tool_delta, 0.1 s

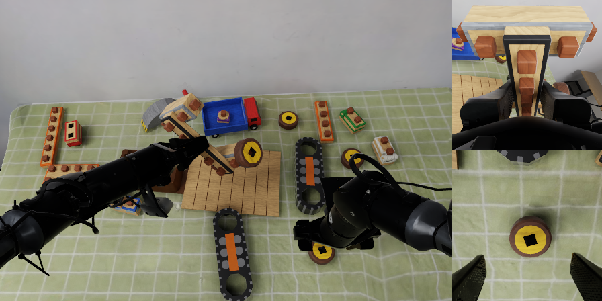R 160 638 191, -3 100 1, 100 3 2, 77. L -79 489 324, 74 32 60, 60 -72 -35, 31. Camera 711, -4 84 54, 100 5 0

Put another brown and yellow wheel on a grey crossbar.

R498504504497499499501 L500500500500500500487
